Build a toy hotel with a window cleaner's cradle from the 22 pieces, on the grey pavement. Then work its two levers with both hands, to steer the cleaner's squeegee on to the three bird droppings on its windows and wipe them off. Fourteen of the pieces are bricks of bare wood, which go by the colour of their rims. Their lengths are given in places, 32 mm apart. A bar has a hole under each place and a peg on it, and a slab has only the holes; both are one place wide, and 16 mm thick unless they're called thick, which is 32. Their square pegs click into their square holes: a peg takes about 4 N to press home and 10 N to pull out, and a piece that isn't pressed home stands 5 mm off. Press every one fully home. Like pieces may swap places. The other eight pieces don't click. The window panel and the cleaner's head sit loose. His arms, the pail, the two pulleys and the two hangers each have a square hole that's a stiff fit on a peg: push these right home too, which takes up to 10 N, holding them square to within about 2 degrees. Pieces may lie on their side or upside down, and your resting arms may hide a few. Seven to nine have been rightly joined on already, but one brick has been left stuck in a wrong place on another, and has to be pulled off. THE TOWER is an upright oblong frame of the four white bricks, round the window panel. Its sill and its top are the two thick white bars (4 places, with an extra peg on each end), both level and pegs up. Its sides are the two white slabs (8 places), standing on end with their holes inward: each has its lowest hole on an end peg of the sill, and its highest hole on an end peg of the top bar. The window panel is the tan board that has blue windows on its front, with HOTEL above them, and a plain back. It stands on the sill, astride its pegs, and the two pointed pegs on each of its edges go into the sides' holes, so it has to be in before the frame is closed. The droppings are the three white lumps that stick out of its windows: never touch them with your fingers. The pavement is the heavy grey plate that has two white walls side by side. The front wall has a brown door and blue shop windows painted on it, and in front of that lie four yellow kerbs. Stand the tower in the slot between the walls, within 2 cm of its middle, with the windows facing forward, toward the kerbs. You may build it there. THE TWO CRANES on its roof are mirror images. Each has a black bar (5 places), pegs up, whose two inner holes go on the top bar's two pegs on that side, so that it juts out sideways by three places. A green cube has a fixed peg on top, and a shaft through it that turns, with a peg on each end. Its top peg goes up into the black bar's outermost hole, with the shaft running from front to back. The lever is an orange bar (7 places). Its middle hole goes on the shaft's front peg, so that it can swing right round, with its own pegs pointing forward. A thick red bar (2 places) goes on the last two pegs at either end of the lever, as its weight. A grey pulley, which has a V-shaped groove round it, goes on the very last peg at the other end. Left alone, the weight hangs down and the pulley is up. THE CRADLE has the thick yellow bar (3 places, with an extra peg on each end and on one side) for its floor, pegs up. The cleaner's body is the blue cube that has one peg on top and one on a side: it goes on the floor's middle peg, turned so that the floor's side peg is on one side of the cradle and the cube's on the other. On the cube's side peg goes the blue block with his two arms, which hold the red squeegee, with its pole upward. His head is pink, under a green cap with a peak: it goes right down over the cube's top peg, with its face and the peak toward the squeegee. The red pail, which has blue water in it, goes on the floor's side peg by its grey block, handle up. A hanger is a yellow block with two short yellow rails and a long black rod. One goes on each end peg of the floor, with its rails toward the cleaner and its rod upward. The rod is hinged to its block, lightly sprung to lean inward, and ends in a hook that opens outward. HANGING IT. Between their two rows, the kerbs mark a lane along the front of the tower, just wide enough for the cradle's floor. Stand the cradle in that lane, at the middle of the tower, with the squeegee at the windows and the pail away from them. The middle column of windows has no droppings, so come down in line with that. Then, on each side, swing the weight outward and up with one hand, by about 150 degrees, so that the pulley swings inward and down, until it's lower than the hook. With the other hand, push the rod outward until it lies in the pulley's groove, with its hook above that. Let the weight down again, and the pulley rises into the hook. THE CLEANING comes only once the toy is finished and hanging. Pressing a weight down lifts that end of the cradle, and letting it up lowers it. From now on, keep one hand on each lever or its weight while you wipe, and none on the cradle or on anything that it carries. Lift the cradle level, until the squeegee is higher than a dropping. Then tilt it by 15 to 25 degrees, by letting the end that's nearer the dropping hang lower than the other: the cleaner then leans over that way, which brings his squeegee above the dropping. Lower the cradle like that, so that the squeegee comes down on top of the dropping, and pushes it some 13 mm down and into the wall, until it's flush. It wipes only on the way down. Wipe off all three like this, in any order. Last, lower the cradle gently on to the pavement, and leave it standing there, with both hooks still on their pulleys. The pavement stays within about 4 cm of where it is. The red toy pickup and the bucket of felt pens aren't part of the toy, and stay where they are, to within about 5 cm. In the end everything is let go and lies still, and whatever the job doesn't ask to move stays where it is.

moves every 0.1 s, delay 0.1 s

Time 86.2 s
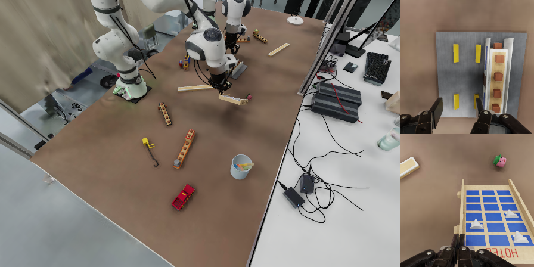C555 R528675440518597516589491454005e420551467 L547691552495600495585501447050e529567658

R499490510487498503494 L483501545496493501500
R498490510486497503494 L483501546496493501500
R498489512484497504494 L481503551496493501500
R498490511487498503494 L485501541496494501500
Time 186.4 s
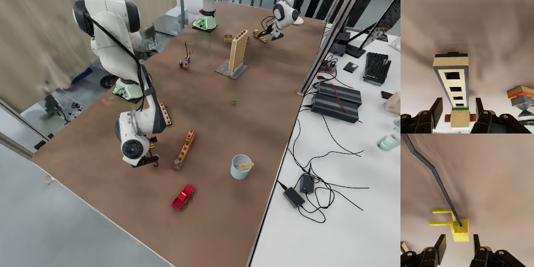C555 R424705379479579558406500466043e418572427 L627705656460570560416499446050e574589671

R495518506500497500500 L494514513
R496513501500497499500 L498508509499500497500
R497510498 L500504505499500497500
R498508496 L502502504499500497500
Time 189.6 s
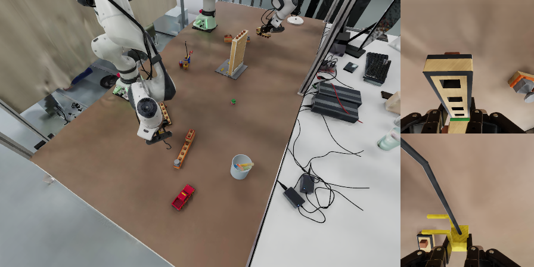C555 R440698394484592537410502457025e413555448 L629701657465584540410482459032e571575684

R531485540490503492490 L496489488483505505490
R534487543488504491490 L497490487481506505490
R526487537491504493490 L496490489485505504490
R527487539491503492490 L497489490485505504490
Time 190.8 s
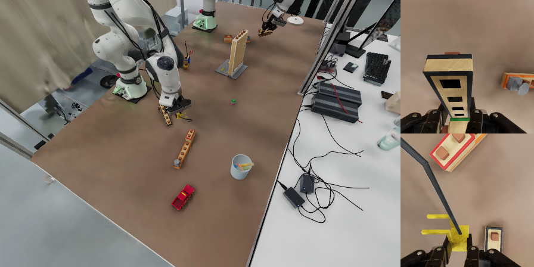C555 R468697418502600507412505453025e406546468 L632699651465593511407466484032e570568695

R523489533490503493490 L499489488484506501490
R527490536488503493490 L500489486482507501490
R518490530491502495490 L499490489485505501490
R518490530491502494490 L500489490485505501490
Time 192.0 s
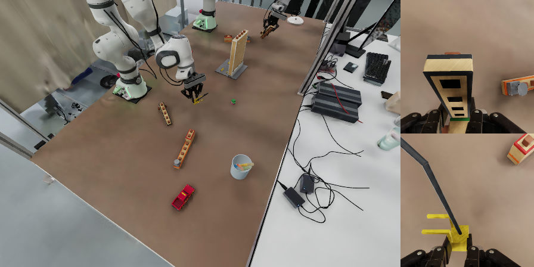C555 R492695446520595478414506449025e408546474 L634696646465592480406468514032e570566704

R532497522489503493490 L502489489484506498490
R536497523487503494490 L502488487482506497490
R529496517489503495490 L502489490485505498490
R531495519489502495490 L503489490485505497490
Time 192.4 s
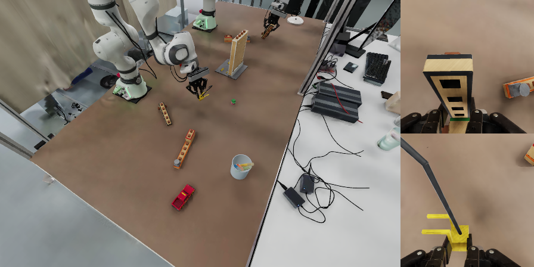C555 R499695453525592470415506448025e412547474 L635695644466589471407472522032e571566707

R532495519488502494490 L504489489484505497490
R535495522486502493490 L505489487482505496490
R528495517489502494490 L504491489486504497490
R530497520489502494490 L505492489485504497490
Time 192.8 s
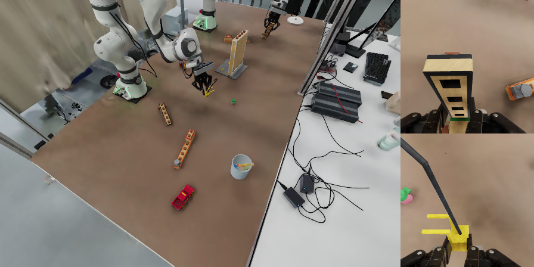C555 R509695461530587460415504447025e418549475 L636693643467586461407479531032e571566711

R532499519488502493490 L506492488484505497490
R537500523486502492490 L507492486482505496490
R530500519489502493490 L507494488485504497490
R531503521490501493490 L507495487484504497490
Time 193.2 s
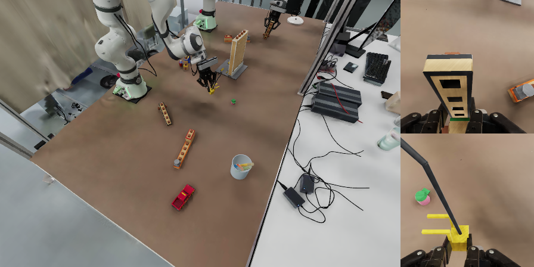C555 R517696469534580450416502446025e425552477 L636692642467582452409486538032e571566714

R533506520489501493490 L508495486483504496490
R537508522487501492490 L508494484481505496490e509509508
R530506518490501493490 L508495487485503497490
R529508519491501493490 L508501489488502498490
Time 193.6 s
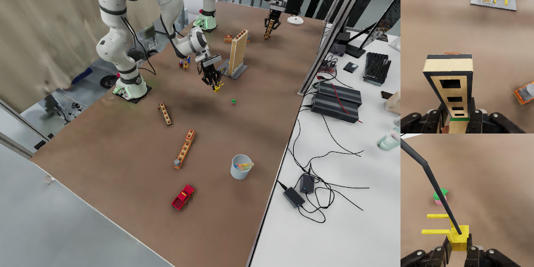C555 R524698475537574443416500445025e433557479 L637692640468577445410493543032e573567716

R527506516491502493490 L507504489491501498490
R526505514491502493490 L508506489491501498490
R524503514492501494490 L509506489492500499490
R522502512493501494490 L509505489493500499490
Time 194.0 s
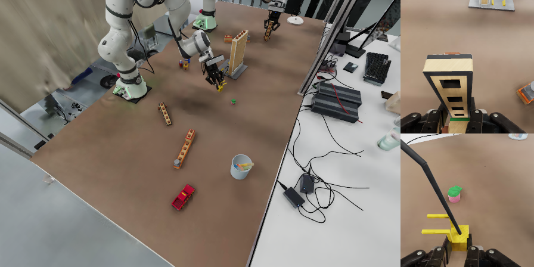C555 R530702480540567438416499445025e442563481 L637694640467574442411497546032e574569717

R516498507496501495490 L510501490494499499490
R512498502497501495490 L511498490494499499490
R508498499498501496490 L511495490494499499490
R507499497498502496490 L511494490495499499490
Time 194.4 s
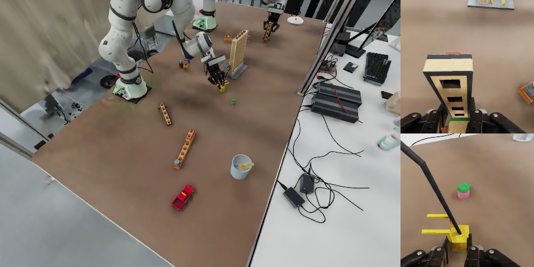C555 R533706484541564435417498445025e447568483 L636696639467574441411498546032e575570718

R506499498498502496490 L511495490495499499490
R506500498498501496490 L511495490495499499490
R506500499498501496490 L509496492496499500490
R505497498498501496490 L506498494
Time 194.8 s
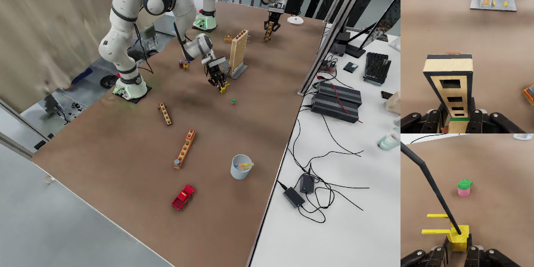C555 R534709484541564435416497445025e449570483 L638695638469572438411500545032e576571718

R505494498498501496490 L502500496
R505491498498501495490 L500500498
R505490498499501496490 L498500499
R504490498499501496490 L498499501
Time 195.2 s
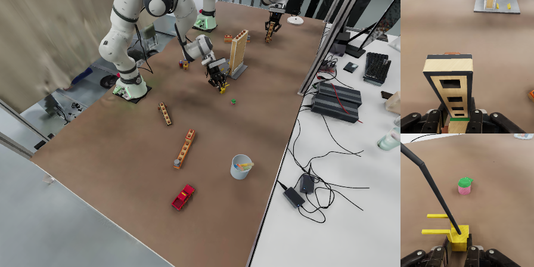C555 R534710484541564435416497445025e450571483 L639695636469571437411501545032e577572718

R504490498499501496490 L499499502
R503491498499501496490 L499500503
R502492499 L499500503
R500494499 L499500502
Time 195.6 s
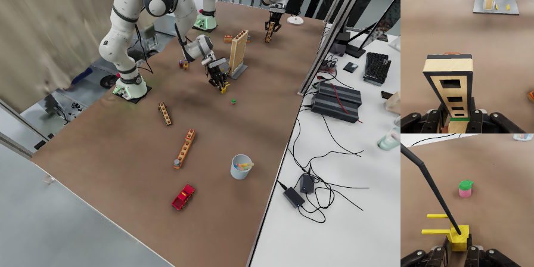C555 R535709483542562434416500446025e450571483 L639695637468571437411500545032e577572718

R500495500 L499499502
R499495500
R499496500
R498497500 L499498501
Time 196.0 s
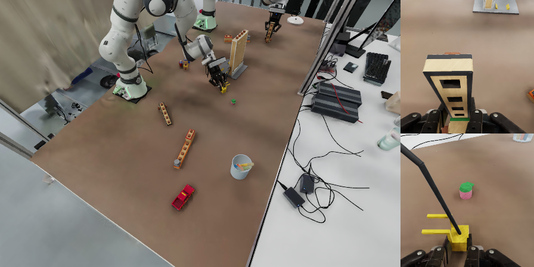C555 R536708483543561434416501446025e450571483 L639695637468571437411500545032e577572718

R497498500 L499498501
R497500500
R497500500
R497501500
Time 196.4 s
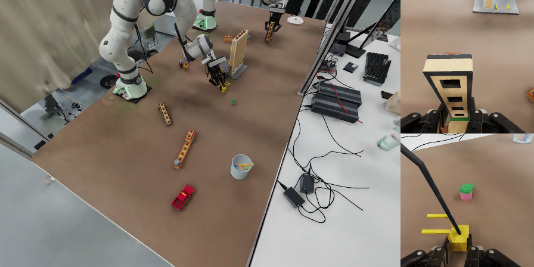C555 R536707483543561434416501446025e449570484 L639695637468571437411500546032e577572718

hold
hold
hold
hold
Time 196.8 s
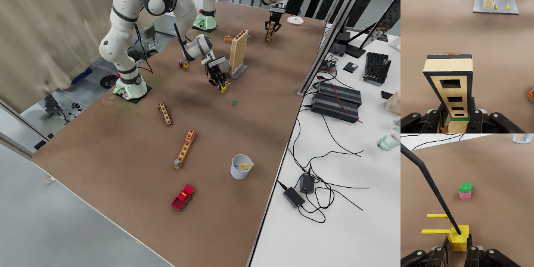C555 R535707483543561434416500446025e449570484 L639695637468571437411500546032e577572718

hold
R500503500 L499504500
R500506500 L500506500
R500509500 L500508500
R500512500 L501510500
R500512501 L502511499
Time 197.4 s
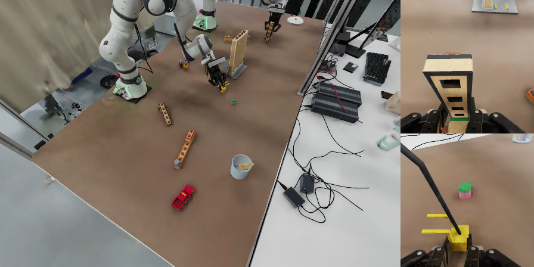C555 R535708483543561434416500446025e449570484 L638695637467571437411499546032e577572717

R501511501 L503513498
R502510501 L504512497
R503509500 L505511497
R503509500500500500516 L505509497
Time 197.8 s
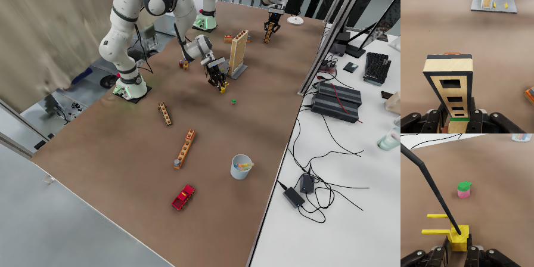C555 R534708483543562434416500446025e450571483 L638697638467571438411498546032e577572717

R503508500500500500516 L506508497
R504506500500500500516 L506508497
R504503500500500500509 L506508497
R504501500 L506507497
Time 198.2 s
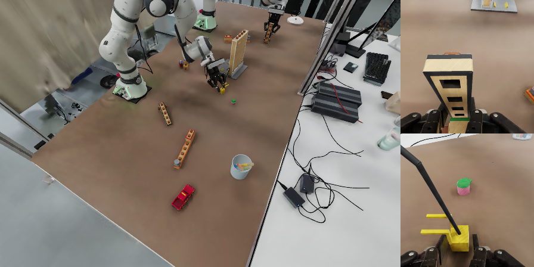C555 R534711483543562434416500446041e451572483 L638698638467571438411499545032e577573717

R503499500 L505505497
R501499500 L504502497
L504501497
L503501497
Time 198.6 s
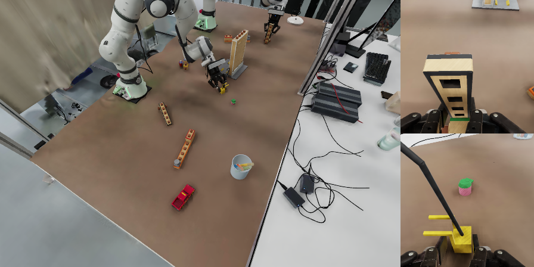C555 R535711483543562434416501446041e451572483 L638698638468571438411499545032e578573717

L502501498
L501501498
L500501499500500500516
L500501500500500501516
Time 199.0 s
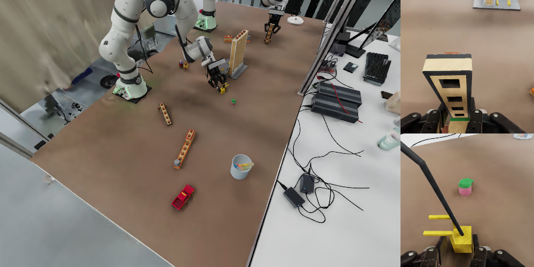C555 R535711483543562434416501446041e451572484 L639698637468571437411500545032e578574717

L499501500500500501516
L499500501500500501508
L499498502
L499497502
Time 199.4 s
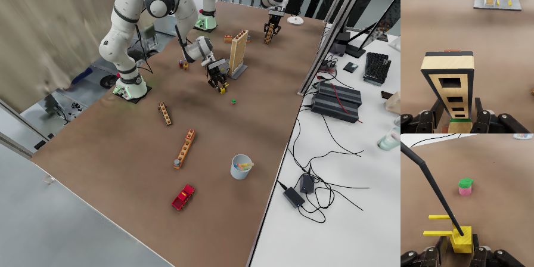C555 R535711483543562434416501446041e451572484 L639700636468570437411500545048e579575718

L499497502
L499497502
L498497503
L498497503
L498497503
R497496503 L498497503
R496493507 L498497502
R492487513 L499494505
R489481517 L500491508
R484475521 L503486512
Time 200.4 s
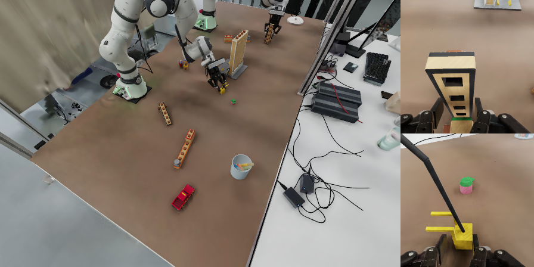C555 R534710486544562435417501445041e450571485 L640698637468571437411500545048e578574718

R480470524 L506482516
R481464520507504500500 L508477520
R483459515514507500500 L510473523
R488456506520508499500 L507465522
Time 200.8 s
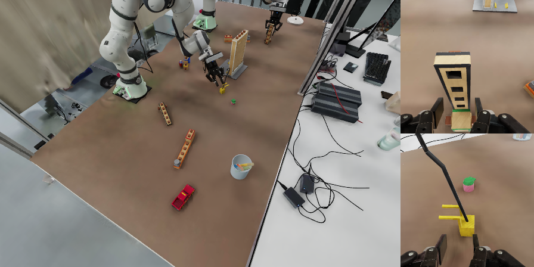C555 R531704493543563436416503446041e446567486 L642693642468570437411500546048e576572720

R491456498524509499500 L503459519
R492457494526510499500 L497454515
R491459494526510499500 L493450511
R491459497526510498500 L489449509
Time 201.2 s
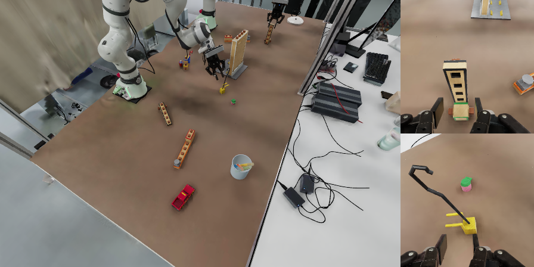C555 R530691493538578450411517458041e433556483 L643679648467570437411500546048e570565721

R491459499525511498500 L486449508
R492457500524512497500 L479453504503499501500
R493454500523513497500 L474455500505498502500
R494455499521513497500 L466471488510498503500
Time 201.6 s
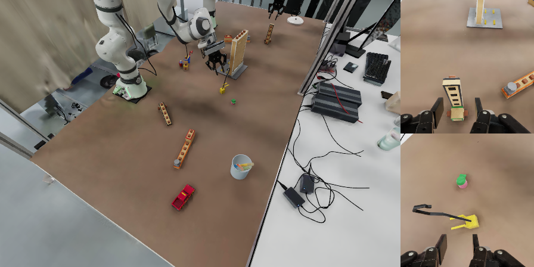C555 R529680493534588466407526474041e421550482 L640665651466572439412499547048e562558719

R494456499519513497500 L460486479514499504500
R495462499515511497500 L460498477515500505500
R495465499514511497500 L459507475516500505500
R496467498513511497500 L461511475517500505500
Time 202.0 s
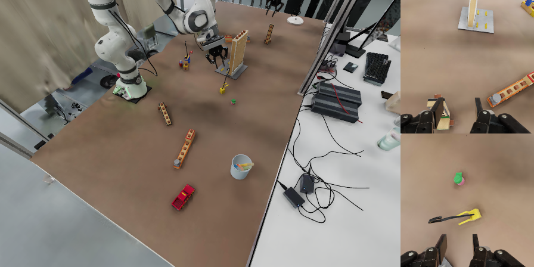C555 R529669493531592478405530491041e411546485 L629661644462578450413488547048e555554715

R497468498513511497500 L465513477517500504500
R498475497510508497500 L475511482513499502500
R498481494508507497500 L480509484511499500500
R498486491507507498500 L484508487509499499500
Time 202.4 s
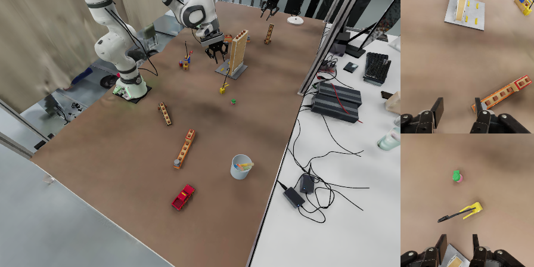C555 R528662493531594484405532502041e405545487 L620663638457582461414477547048e553553711

R498489490507507498500 L485508488509499499500
R499490491506506498500 L486507488508498499500
R499491492505505498500 L488506489506498499500
R499491494505504498500 L491506491505499498500
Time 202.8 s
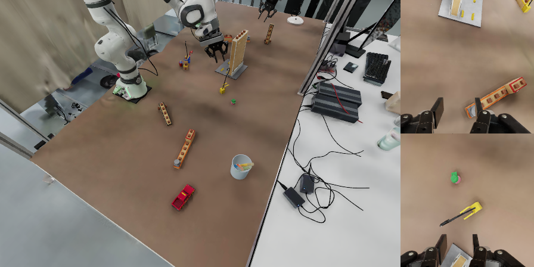C555 R528660490531594488406532510041e402545488 L614665635456584469415472544048e552552709

R500492495504504498500 L493505492505499498500
R500492496504504498500 L493505492504499498500
R500492496504503498500 L493505491504499498500
R500492496504503498500 L493505491504499498500
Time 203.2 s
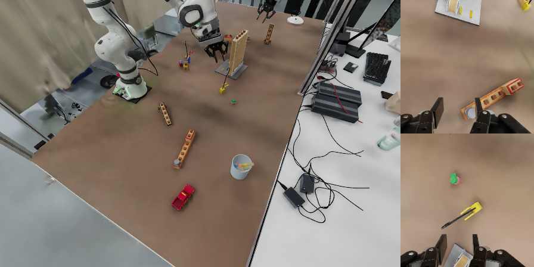C555 R528659489531594489406532513041e402544488 L612665634455585472415470544048e551552708

R500493497503503498500 L495504493503499498500
R500494498502502499500 L498503494
R500495499 L500503495
R500496500 L501503496
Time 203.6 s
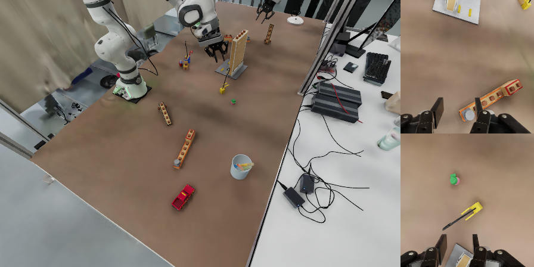C555 R528658489531594490406532514041e401544488 L611666633455586475415468543048e551552707

R500496500 L501503496
R500496499 L501503496
R500497499 L500502497
R500498499 L499501498
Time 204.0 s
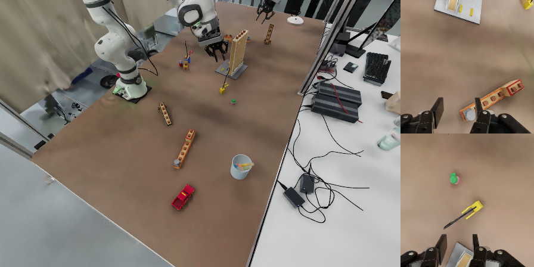C555 R528657489532594491407533516041e400544488 L611666632456586475415469542048e551552707

R499500499
hold
hold
hold
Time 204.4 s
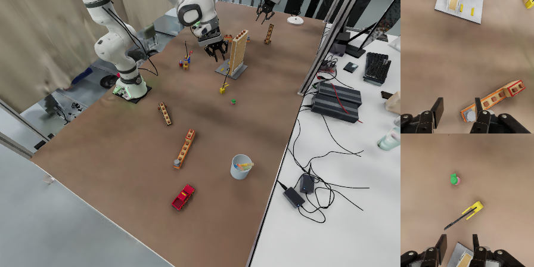C555 R528657488532594491407533516041e400544489 L611666632457587475414470542048e550552706

hold
hold
hold
hold
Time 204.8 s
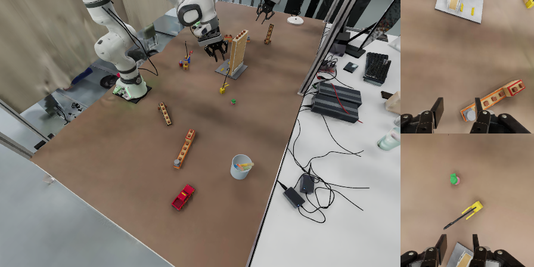C555 R527657488532594491407533516041e400544489 L611666632457587475414470542048e550552706

R500501491504504499500 L487503492505500500460
R499502483507508498500 L474506485511500499460
R498503476509511497500 L465509480515501498460
R499510476510512496500 L460509478518501496467
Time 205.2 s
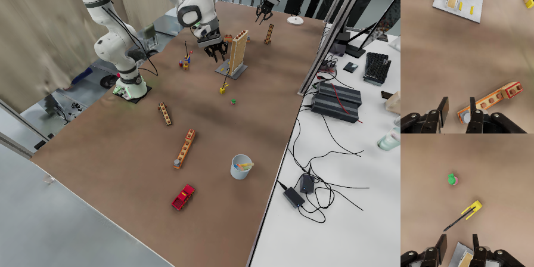C555 R527658485532595495408532524041e400544488 L605668629457588481414466539024e549551704

R499516481511512495500 L459508479518501494477
R499520487511511495500 L462507482517500493487
R500527493512511495500 L462507485517500492500
R502532497512511494500 L462507486516500490500
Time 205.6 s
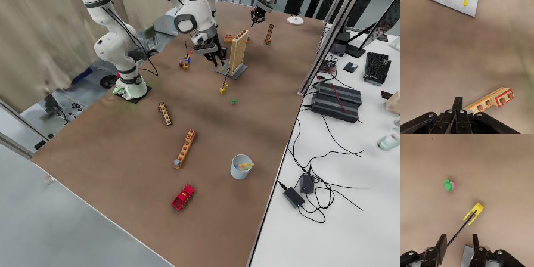C555 R526661480535594501413533537041e400544487 L594670622460592496413464534000e546551700

R504535500512510495500 L463507486515500490500
R505537501513510495500 L462507485514500488500
R505538502513510495500 L461506486513500487500
R506536501512510495500 L462506486512500486500
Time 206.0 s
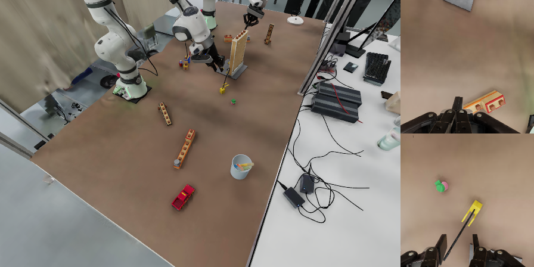C555 R526669479541591509420531552041e405545485 L582672617469595512410467528000e542550695

R506536501512509495500 L462505486511500484500
R508535502513509495500 L461504486510500483500
R511532503513508495500 L463503487508500484500
R514531502514507495500 L462503487506500483500
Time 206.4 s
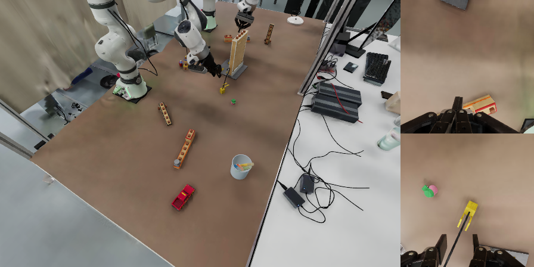C555 R523679479548586517429527565041e412547482 L567674611486596525405480524000e537550691

R515531499514507494500 L462502487504500482500
R515530499515506494500 L461502487503501482500
R515529499516505494500 L459502487501501482500
R514529499516505494500 L459501487499501482500
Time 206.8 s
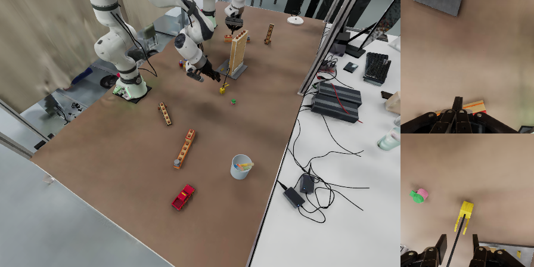C555 R524685480554581524435522573041e418549478 L556675607501596529403494524000e532549689

R513528498516505493500 L459501487497501482500
R511528497516505493500 L459500487495502482500
R509528497516505494500 L458500488494502483500
R508529497516505494500 L458500488493502483500
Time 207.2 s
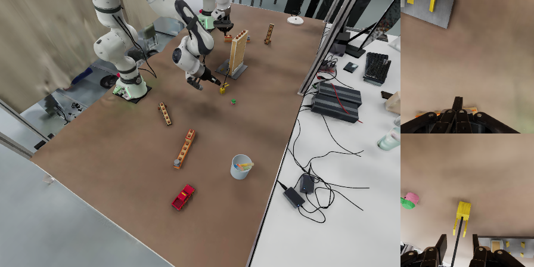C555 R525691480561572533440515579041e423552472 L542676603519594527404512524000e527549687

R507524498512504496500 L470500491494502488500
R505524498512504497500 L469500492493502489500
R505523499512504497500 L468500491491502490500
R505524499514504496500 L462500491490503489500
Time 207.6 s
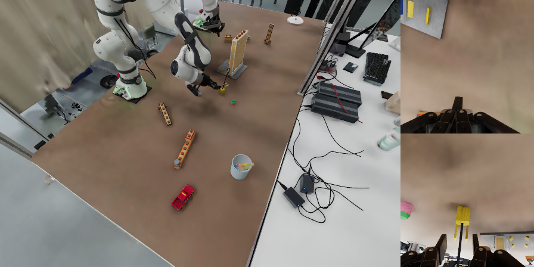C555 R526696479566564539444507583041e428555467 L531676600532592521407527525000e522548686

R503522499511503497500 L467499492492503491500
R502520498507502498500 L464498493490503492500
R502515499504501500500 L463498493489503492500
R503511500503501500500 L459499493487503492500
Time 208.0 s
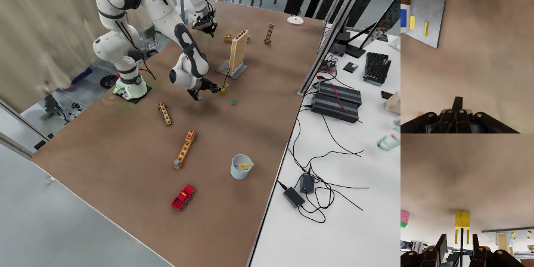C555 R527700479570558542447502585041e431558462 L519676598541590512410538524000e518548686

R503508501 L466499495490503493500
R503508500 L464499496489504494500
R502508500 L462499496488504495500
R501508500 L457499496486504495500
